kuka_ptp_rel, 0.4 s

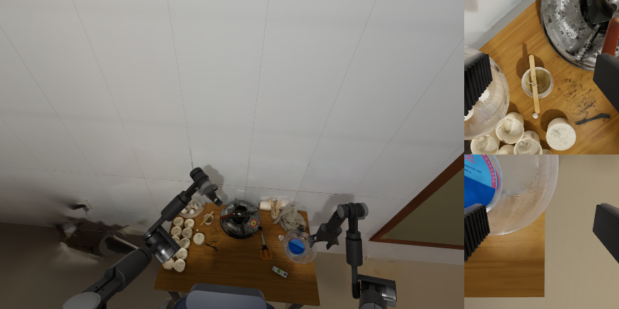R joints -57 62 89 -104 35 136 11, 450 -422 120, -3 0 -100, 1 -100 0, 75. L joints -140 -102 130 -81 -23 110 -11, 613 125 190, 21 -16 -96, -62 -78 -1, 75. Camera -56 -5 1300, 67 4 -74, 9 -100 2

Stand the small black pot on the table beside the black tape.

L: PTP_REL {A1 -3.32, A2 1.14, A3 13.33, A4 6.70, A5 -14.18, A6 -10.76, A7 5.30}
